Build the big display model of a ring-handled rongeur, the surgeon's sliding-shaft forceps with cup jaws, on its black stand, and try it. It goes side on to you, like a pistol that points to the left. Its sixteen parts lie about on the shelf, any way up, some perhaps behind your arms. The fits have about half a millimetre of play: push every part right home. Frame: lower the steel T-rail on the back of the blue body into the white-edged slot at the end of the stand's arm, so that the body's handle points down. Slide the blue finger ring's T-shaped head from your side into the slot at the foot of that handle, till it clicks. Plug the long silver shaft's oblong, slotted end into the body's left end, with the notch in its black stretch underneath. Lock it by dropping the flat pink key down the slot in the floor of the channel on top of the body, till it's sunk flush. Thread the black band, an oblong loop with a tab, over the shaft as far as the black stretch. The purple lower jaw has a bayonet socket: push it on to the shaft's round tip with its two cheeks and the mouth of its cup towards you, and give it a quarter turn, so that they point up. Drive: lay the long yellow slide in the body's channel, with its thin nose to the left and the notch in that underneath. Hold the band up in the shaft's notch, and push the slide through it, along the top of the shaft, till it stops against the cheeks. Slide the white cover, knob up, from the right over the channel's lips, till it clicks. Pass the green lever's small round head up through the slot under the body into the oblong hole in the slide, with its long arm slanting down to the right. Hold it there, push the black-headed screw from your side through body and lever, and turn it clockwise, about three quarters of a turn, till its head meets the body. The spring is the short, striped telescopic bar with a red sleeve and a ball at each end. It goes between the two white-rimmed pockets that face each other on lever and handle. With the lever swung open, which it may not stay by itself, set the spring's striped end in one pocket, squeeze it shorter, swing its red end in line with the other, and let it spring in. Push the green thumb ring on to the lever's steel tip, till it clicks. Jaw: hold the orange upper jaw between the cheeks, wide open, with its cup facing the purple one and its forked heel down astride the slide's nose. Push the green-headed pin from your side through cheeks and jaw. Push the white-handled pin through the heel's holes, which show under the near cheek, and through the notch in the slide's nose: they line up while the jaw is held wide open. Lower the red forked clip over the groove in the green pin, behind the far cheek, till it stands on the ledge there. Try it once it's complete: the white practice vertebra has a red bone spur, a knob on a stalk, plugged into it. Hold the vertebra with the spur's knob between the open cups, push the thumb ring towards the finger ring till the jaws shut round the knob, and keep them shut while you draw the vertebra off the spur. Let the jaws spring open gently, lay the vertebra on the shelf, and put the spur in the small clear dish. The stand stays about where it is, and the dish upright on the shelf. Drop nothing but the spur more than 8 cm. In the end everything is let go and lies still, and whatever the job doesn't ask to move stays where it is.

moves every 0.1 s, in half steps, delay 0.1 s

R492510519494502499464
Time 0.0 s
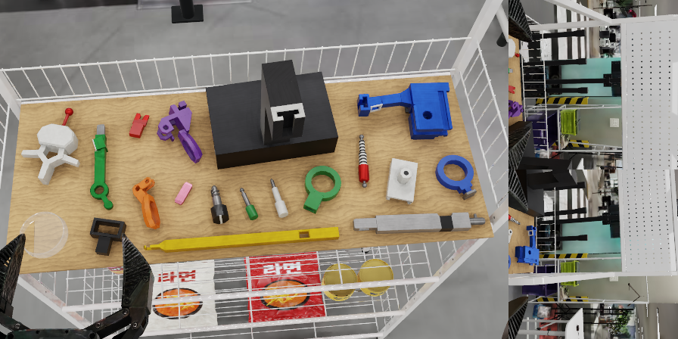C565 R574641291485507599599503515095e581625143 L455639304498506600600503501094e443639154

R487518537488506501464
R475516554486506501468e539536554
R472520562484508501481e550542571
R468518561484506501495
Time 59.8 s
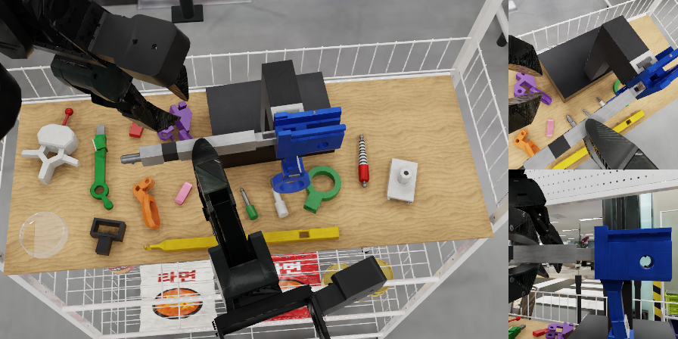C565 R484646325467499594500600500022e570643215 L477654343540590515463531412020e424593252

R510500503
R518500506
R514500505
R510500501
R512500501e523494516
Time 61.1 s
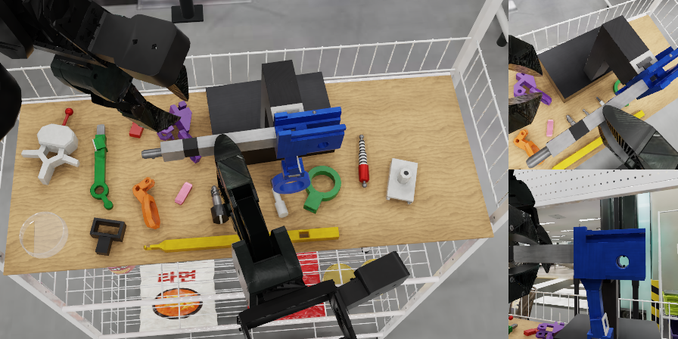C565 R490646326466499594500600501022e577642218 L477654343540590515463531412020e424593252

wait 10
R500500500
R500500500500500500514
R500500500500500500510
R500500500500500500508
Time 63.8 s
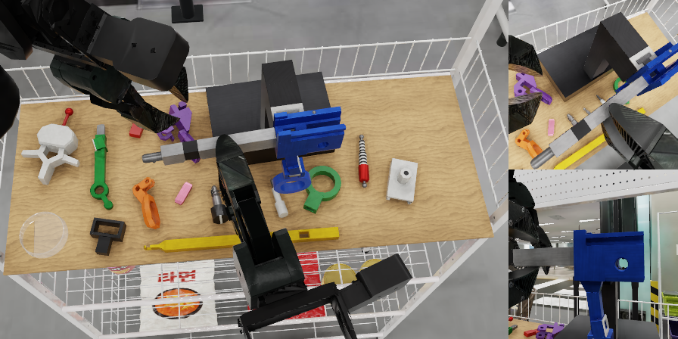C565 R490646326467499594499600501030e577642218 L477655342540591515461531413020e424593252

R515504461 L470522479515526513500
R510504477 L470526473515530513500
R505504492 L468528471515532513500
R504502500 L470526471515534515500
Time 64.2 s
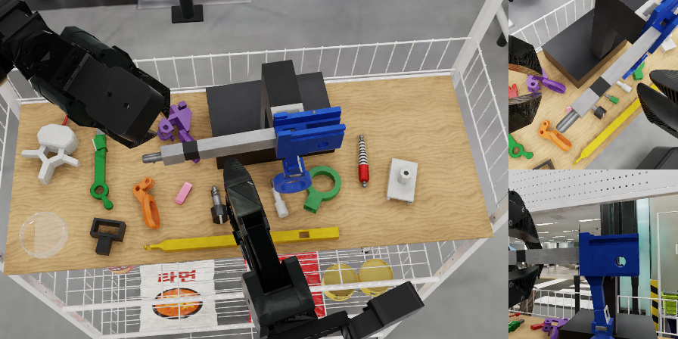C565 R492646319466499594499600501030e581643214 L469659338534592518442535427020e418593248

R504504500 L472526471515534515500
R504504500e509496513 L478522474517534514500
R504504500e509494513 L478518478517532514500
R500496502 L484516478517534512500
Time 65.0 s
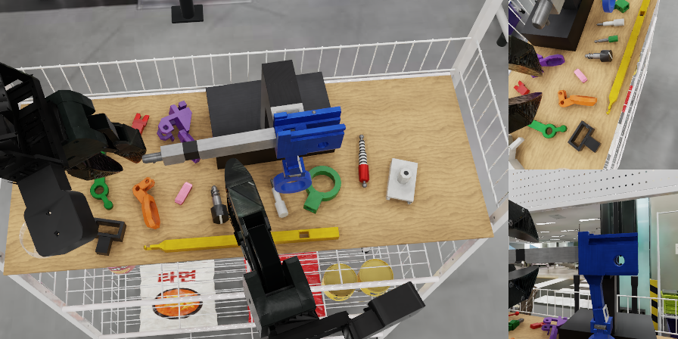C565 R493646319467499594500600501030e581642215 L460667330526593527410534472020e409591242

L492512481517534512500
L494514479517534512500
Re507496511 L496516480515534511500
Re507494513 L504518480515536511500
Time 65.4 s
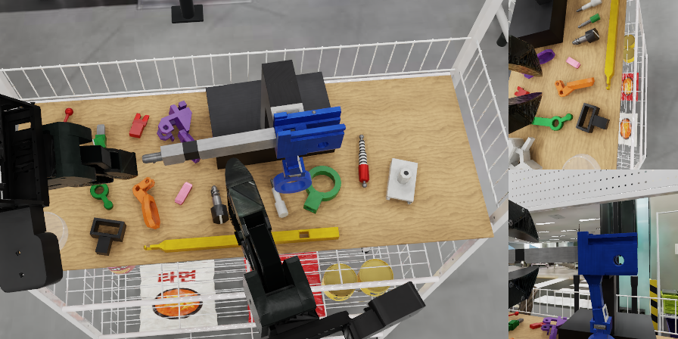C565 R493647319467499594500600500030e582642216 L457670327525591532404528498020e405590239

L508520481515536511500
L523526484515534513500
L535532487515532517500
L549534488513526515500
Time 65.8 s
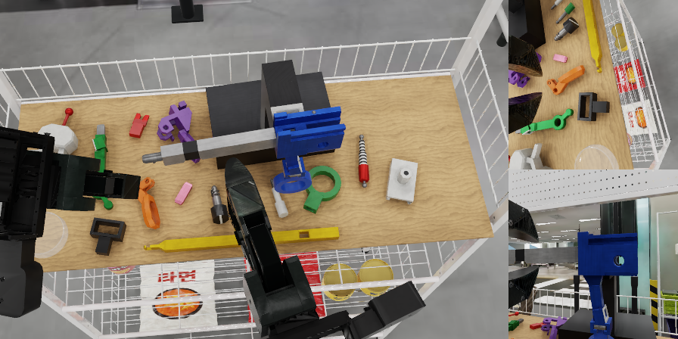C565 R493646319467499594500600501030e582642217 L458674325524590537404516523020e404590238

L549530492509518511500e517524508
L539526495505514508500
L530518497503510506500
L522512498504508504500
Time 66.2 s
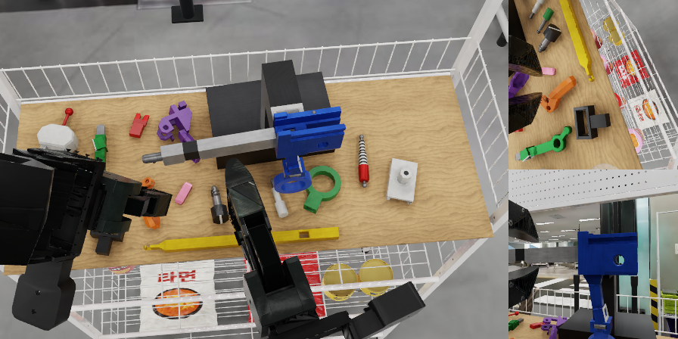C565 R493646319467499594500600501030e582642217 L465679324522589539407507535020e407593239

L518514496504506504500
Re505496510 L518512496502506504500
Re505496512 L518512496502506504500
L514510499502504504500
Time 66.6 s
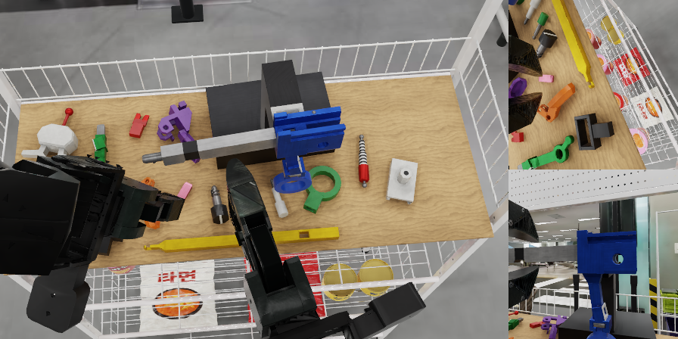C565 R493647319467499594500600501030e582641218 L469681324521589541408503540020e409595241

L514510499502504504500
L516512497502504502500
L506508499
L502506496
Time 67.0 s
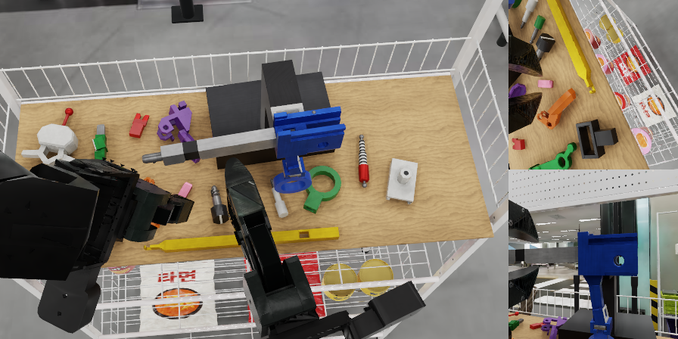C565 R493646319467499594500600501030e582641219 L471683324520589542409501542020e410595242

L504502498
L504502498
L502502498
hold
L502502498
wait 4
L504512504500502502500
L505522508
L505524510500502500500
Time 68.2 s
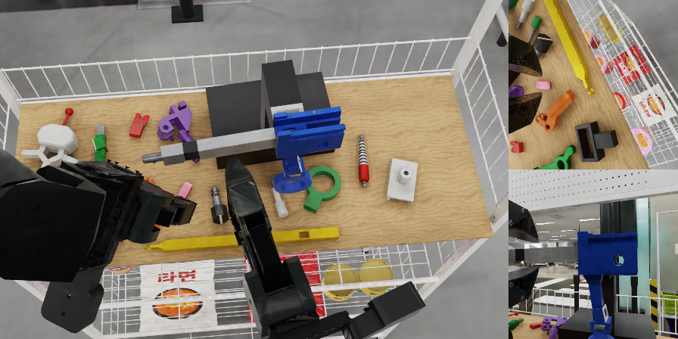C565 R493646319467499594500600501030e583641219 L473684325520589541410500543020e411596242

L499518510
L499514508
L499514508
L501514506
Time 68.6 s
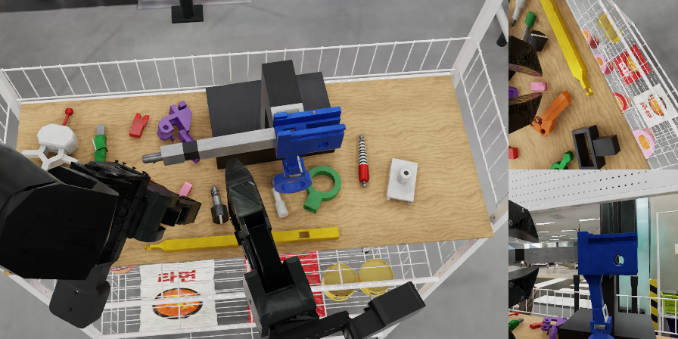C565 R493646319467499594500600501030e583641219 L473688326520589541410500544020e414597243

L501514506
L501514506
L498510504500500502479
L498504502500500502479
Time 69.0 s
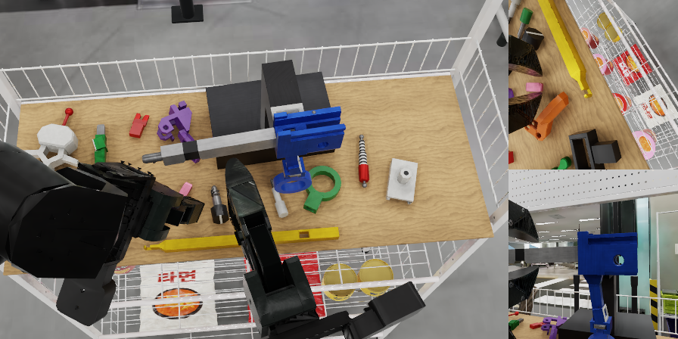C565 R493646319467499594500600501030e583641219 L474690327521589541410500544020e415598244

L496498502500500502485
L494498501500500502489
L494498499500500500489
L496498502500500500489
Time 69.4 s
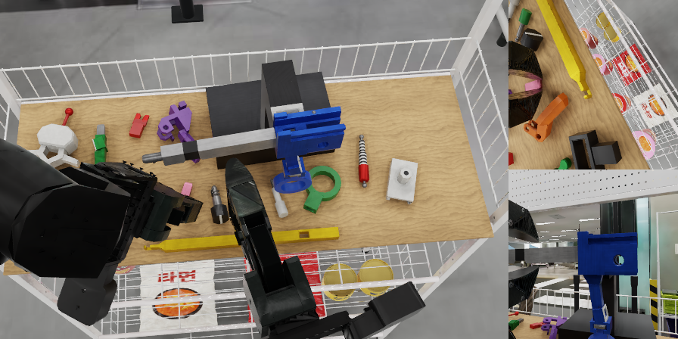C565 R493646319467499594500600501030e583641219 L474690327520589541410500544011e416598244

L496498502
hold
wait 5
R521502494502492498484 L498478498
R541502490504484496484 L498456496
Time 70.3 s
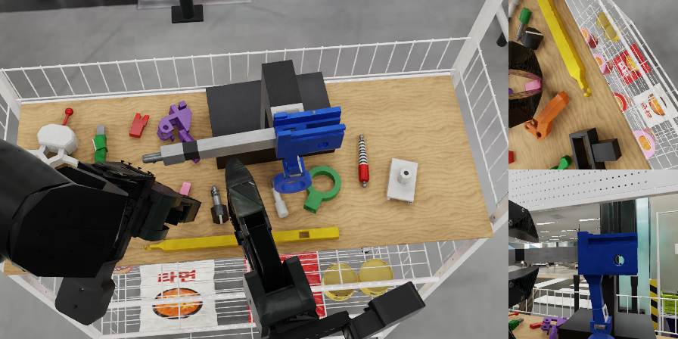C565 R493646318465499594500600501029e585640219 L474690327520589541410500544011e415598244

R563504488507482495487 L514442481506508499490
R566500484508478497495 L527446462508518499490
R566502484506478497500 L532454451506520499490
R568500486508478495500 L540456453508522497490
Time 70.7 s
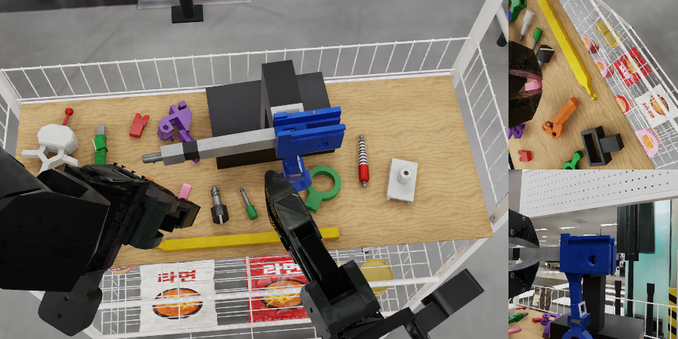C565 R505647316452496588502600506015e604634217 L476680321523588542414499550011e409594241

R566500482508478495500e586446480 L544458452510524497490
R572504484509478493500e580440479 L549460448512526497490
R564504482509476493500 L554460455514528499490
R562504483509474493500 L558460459516528499490
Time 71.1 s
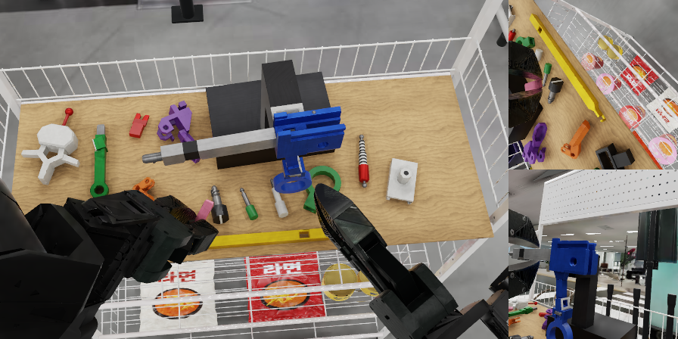C565 R517647311438493578504599513015e621622214 L483672312531584544423495564011e404592238

R552506484509476493500 L555464467514524497490
R543504488509478493500 L555464469514522497490
R536506481509474493500 L559462473516524499490
R531504485509478493500 L556464475514524499490
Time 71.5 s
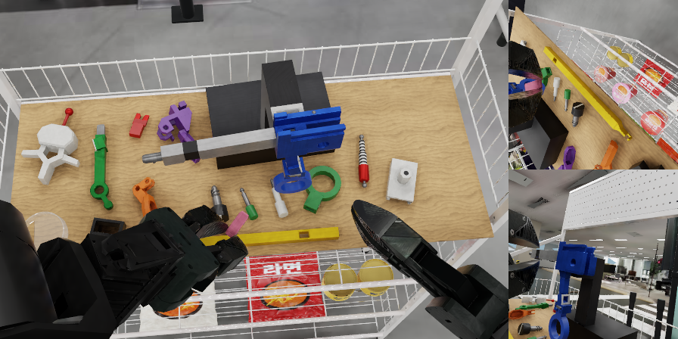C565 R526648307424491564505598520015e630612214 L494665306539579547435488575011e403591237

R523506484509478493500 L558464475516524499490
R512508477509474493500 L560462475518524500490
R514508483509478493500 L558466475514522497490
R511506487508480495500 L550470478512520497490
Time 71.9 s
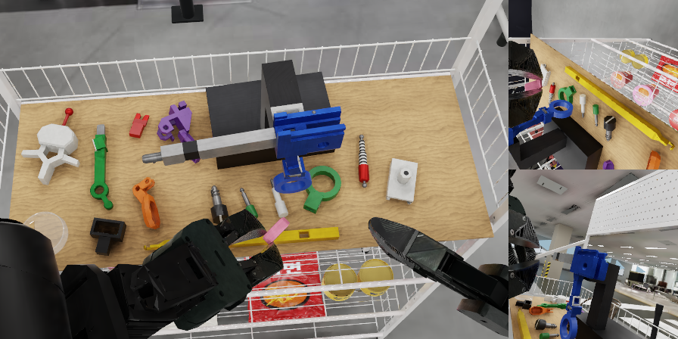C565 R530648302414490550505596527015e633606216 L504658302547574549447479582011e404590238

R507508487507482495500 L544474482512518499490
R505506490505486494500 L540476481510516499490
R501504490504488496500 L531480485508512499490
R503504492504490498500 L525484488506510499490e506508503
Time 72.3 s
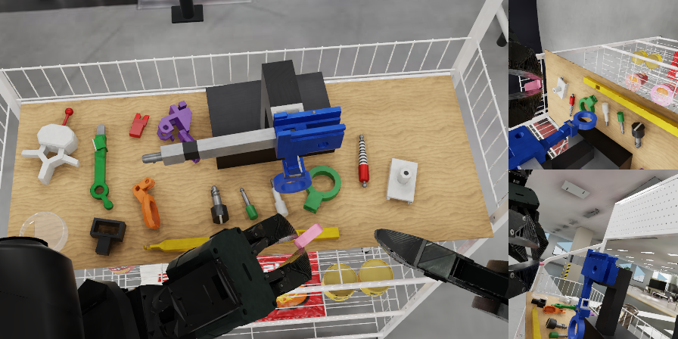C565 R531649300408491539504595532015e633605218 L512653299552570549457473586011e405589239

R503504494502492498500 L523488490504508498490
R501504494502494498500 L519490492504506498490
R499504494502494498500 L517490491504506500490
R499504494502494498500 L517490491504506500490
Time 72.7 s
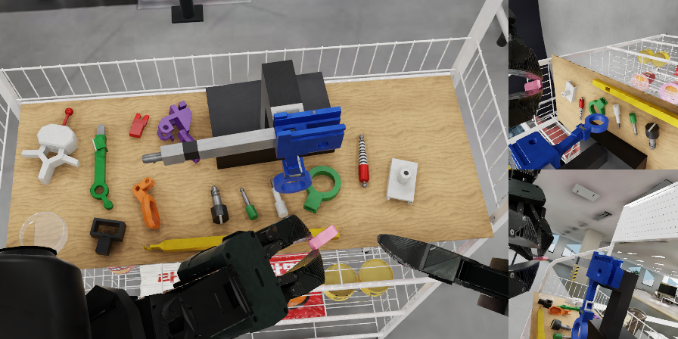C565 R532649298406491533503594534015e632605220 L515651298555568549461470587011e406590240

R499502494502494498500 L517490491504506498490
R501504494502494498500 L515492491504506498490
R498504498 L511494493
L506496497
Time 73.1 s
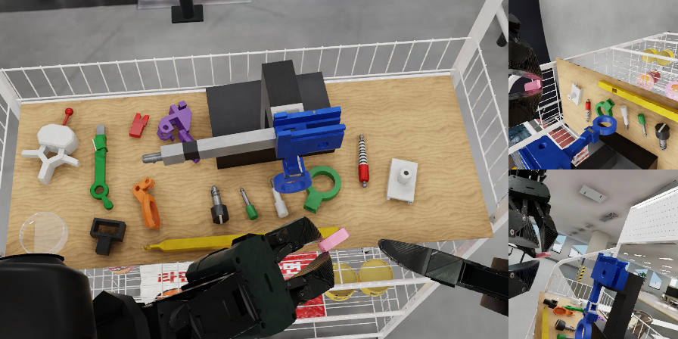C565 R532650297405492530503594535015e632605220 L517650297557567549463468587011e406590240

L504498496
L504498496
L504498496
L504498498
L504498498
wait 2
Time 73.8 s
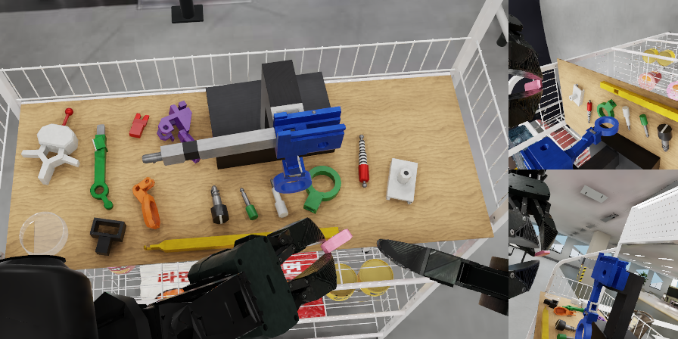C565 R532650297405492529503593535015e632605221 L518650297557566548464467587011e406590240

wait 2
R492498499498504496500
R482496500499506492500
R476490500501504494500
R478490504500504496500
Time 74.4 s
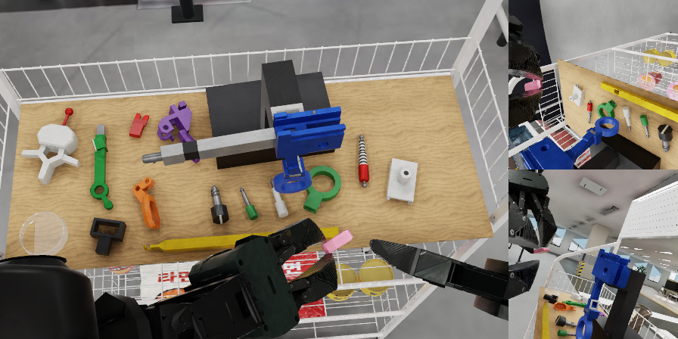C565 R530650297405496531507594535015e632604220 L518649297557566548464467587011e406590240

R484492505500504496500
R484492503
R488494503
R485494507500502500500
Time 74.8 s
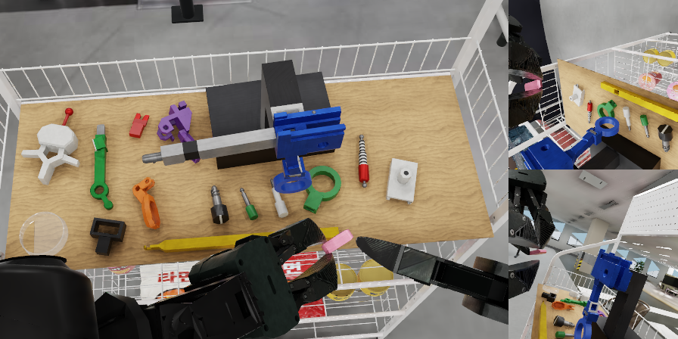C565 R526650298406499533511593535015e632604220 L518649297557566548464467587011e406590240

R485494507
R488492505
R494494503500500502485
R498494504500500500485
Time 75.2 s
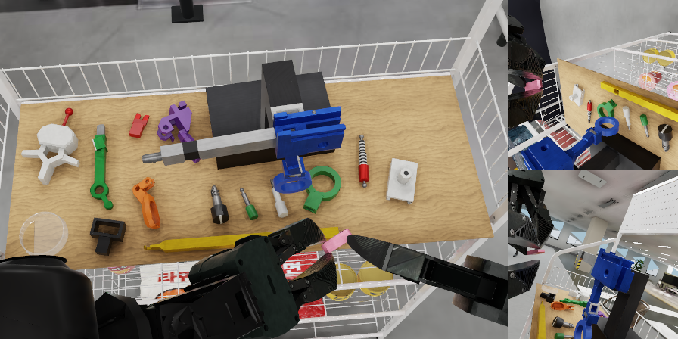C565 R523649298406499534511593534013e632605221 L518649297557566548464467587011e406590240

R502496504500500500491
R502498504
R504498504
R504498504
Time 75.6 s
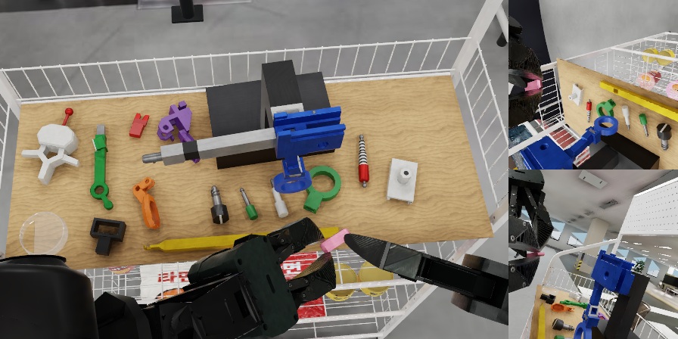C565 R523649298406499533511593534005e631605221 L518650297557567549464467587011e406590240

R502498502
R502500502
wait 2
L500500498498502500514
L500500498498502500510
L500502498500500500508
L496504502
L496504504
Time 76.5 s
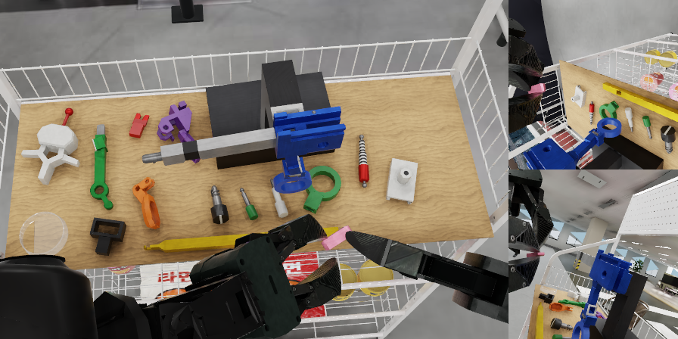C565 R523649299406499534512593534005e632605221 L519649296558566548464468588020e406589240

L496504504
L496504504
R498494502504496496496 L483488492
R497492508511492493496 L472474481
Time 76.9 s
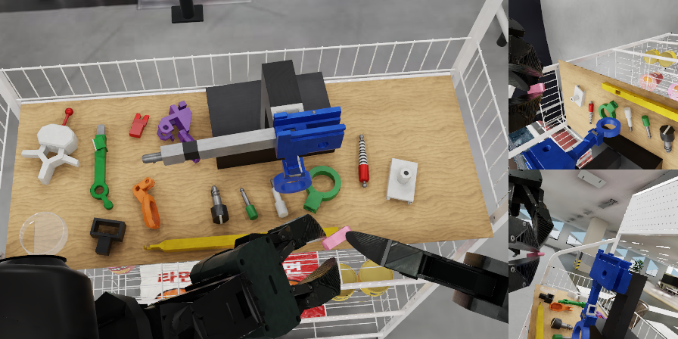C565 R523649299406499533512593535005e631605221 L518649296557567548464468588020e406589240

R496484520519488488496 L469460491494488495500
R494480524523486486496 L470458503489478491500
R493472530525482484496 L474468524487472489500
R493474530528480482496 L479480534485468489500
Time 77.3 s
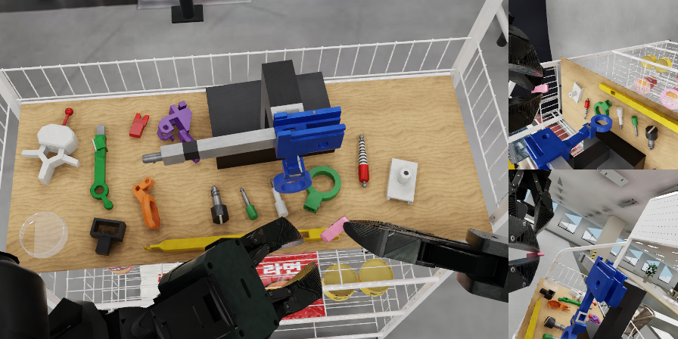C565 R523647302403505525516587547005e630604225 L512643294555568549454475585020e402587237

R493470534530482483496 L483488539483468488500
R491472529528482482496 L487486539483468486500
R489472529528480482496 L485488539483466486500
R487472529528480482496 L485488537481466486500
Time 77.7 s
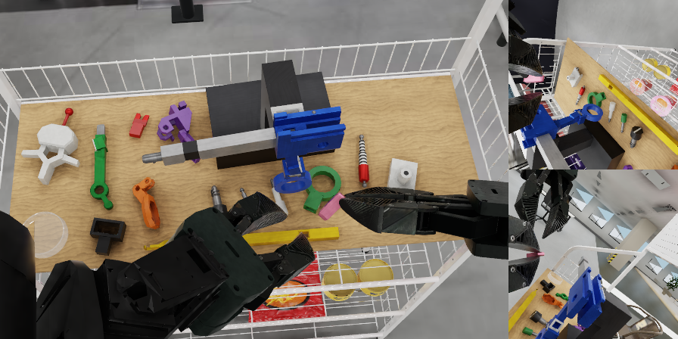C565 R522643306402513515519575563005e628601231 L509641300550570552437489577020e403587238

R487472529526480482496 L483490537481468488500
R486472527526480482496 L483488539483468488500
R483470529528480482496 L483488539483466486500
R484470527528478482496 L485488537483466486500
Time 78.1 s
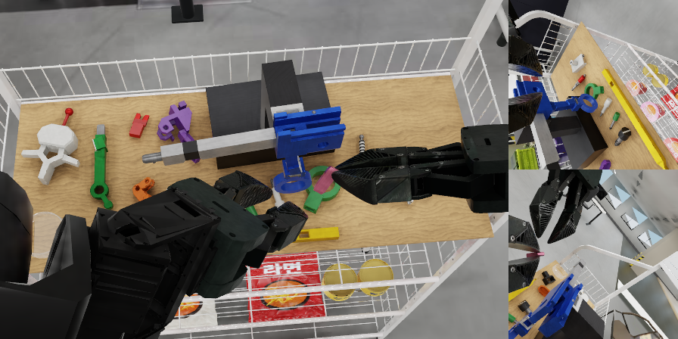C565 R519638312403526503517557581005e623597241 L505639307543573553419507558020e405588239

R482470524526478482496 L483490537483466488500
R482470526526478482496 L485490537481468488500
R482470526526478482496 L483490537481468486500
R482470526528480482496 L483488537483466486500e513516507
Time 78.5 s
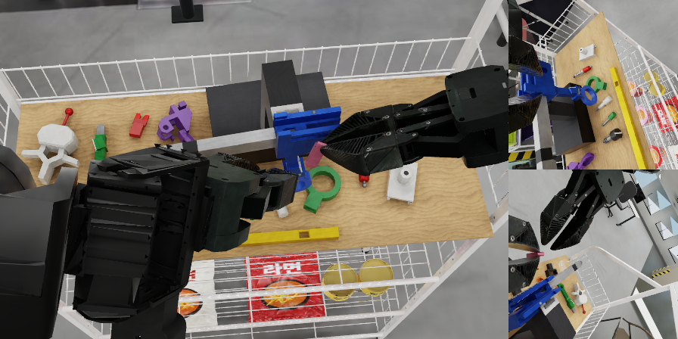C565 R517633316407537494511541591005e618593248 L503637313539576552410519538020e406589241

R482474526528480482496e465478535 L483490535483466488500e515516507
R482476524526478482496e461480535 L485492533481468486500
R482478526526478482496 L483490537481466486500
R483480529528480482496 L481490536481466488500
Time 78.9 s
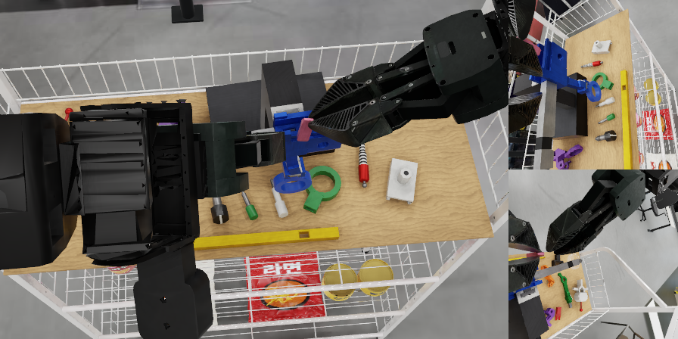C565 R513628322415552489499520598005e610588256 L499635320533580549406533510020e409591242

R486502525526480482496 L483496537483468488500
R488516523523482484496 L483500539483468488500
R490530517517488487496 L482508541481466486500
R493534511511492491496 L482514547481466486500
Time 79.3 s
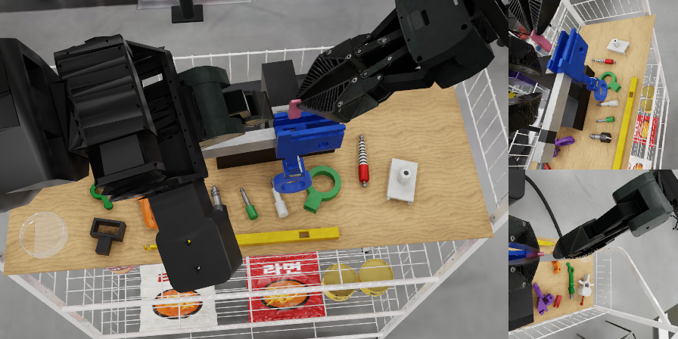C565 R511629327423563488487503599005e603585261 L496635327529584546410541483020e413592245

R498524504505494494496 L477524550479468488500
R498510498 L479530552479468488500
L477536556481466488500
L479538552483470488500
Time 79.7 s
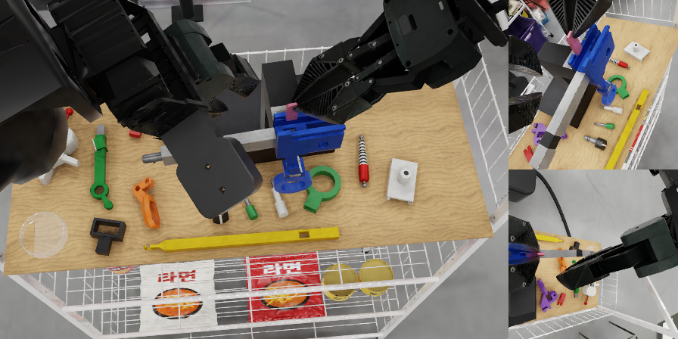C565 R510632328425565488484500599005e601585262 L493639336528587541419544461020e418594248

L483530537487480491500
L485522531489484493500
L489520529491484493500
L492516527492486495500
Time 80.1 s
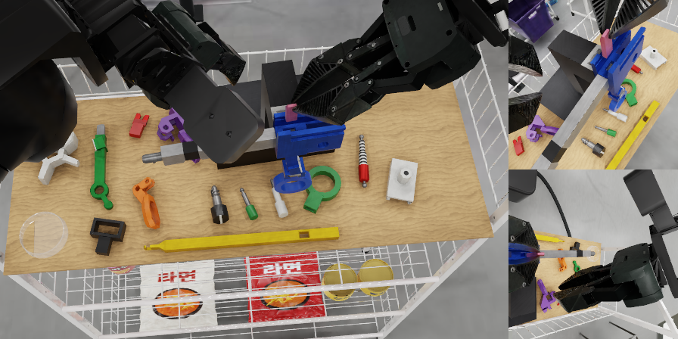C565 R510632328426566488484500599005e601585262 L490646344527589535430544443020e425595251

L490512523494488495500
L492508519496490496500
L493506515496492498500
L497504514496494498500
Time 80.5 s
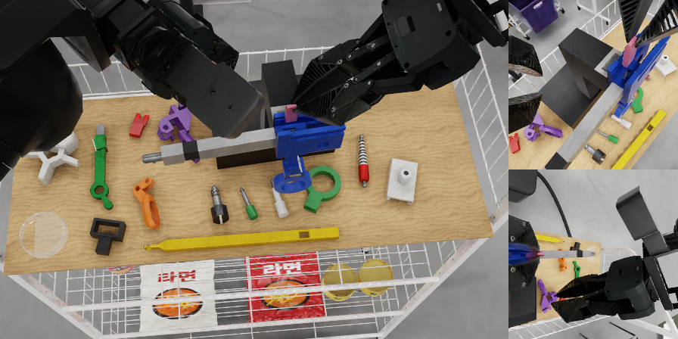C565 R510632328426566488484500599005e601585262 L489649348527590534436543437020e428595252

L497504514496494498500
L495506514496494498500
L495506514496494498500
L497502508
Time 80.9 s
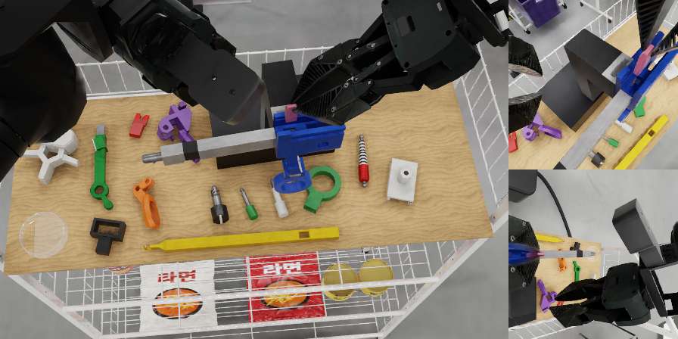C565 R510632328426566488484500599005e601585262 L488651350527591532440542432020e431594254

L500498504
L500496502
L500496502
L500496502
L500496502
hold
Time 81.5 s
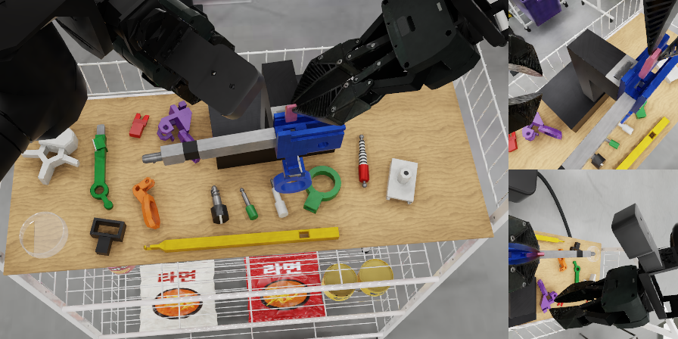C565 R510632328426566488484500599005e601585262 L488651351527591532440542432020e432594254

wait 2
R500506500494502503496
R500510500490502505496
R502516502492502503496
R502514502
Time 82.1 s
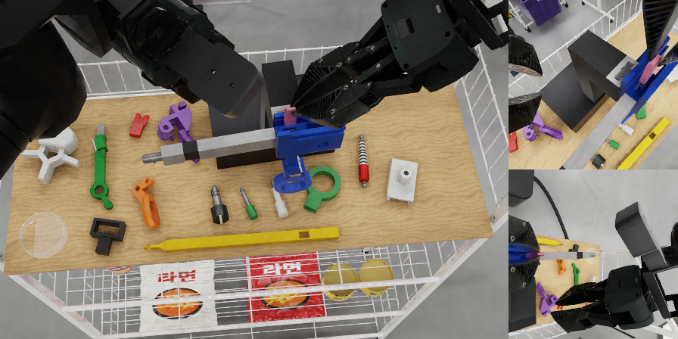C565 R510633328425564486484503599005e600586262 L488651351527591532440542432020e432594254

R502514500
R502516502
R502516502
R502510502
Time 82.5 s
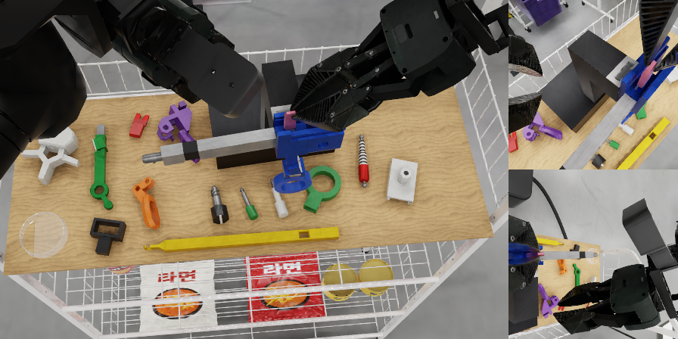C565 R510636328424564485484504599005e599587262 L488651351527591532441542432020e432594254

R502506502
hold
hold
hold
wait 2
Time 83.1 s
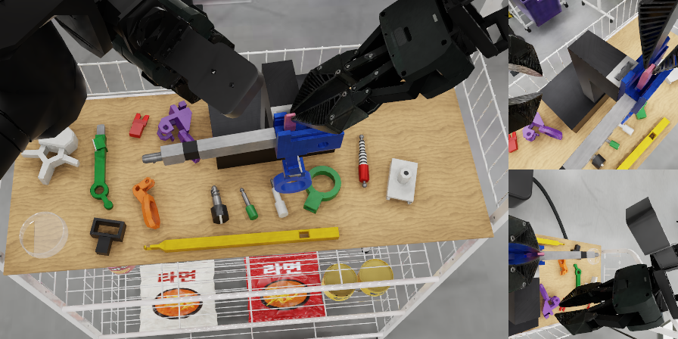C565 R510637328424564485485504599005e599587262 L488651351527591532440542432020e432594254

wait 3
R500506500
R500510502500502502496
R500514500
R500514500
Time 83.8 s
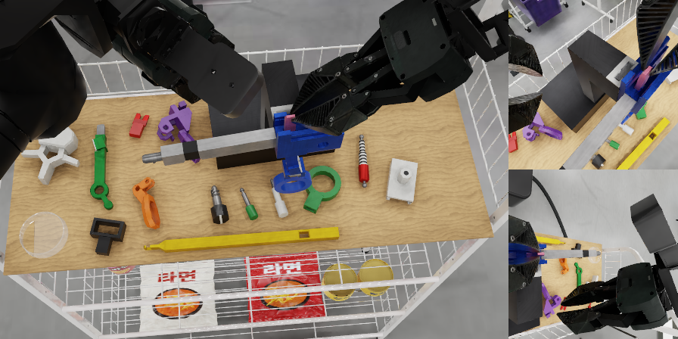C565 R510638328424563486485504599005e599588262 L488651351527591532440542432020e432594254

R502506500
R500502500
hold
hold
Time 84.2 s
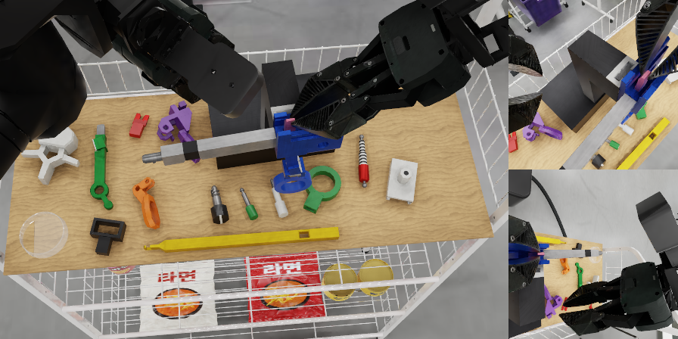C565 R510640328424563486486504599005e599589262 L488651351527591532440542432020e432594254

R500500500500500500514
R500500500500500500507
R500500500500500500505
hold
hold
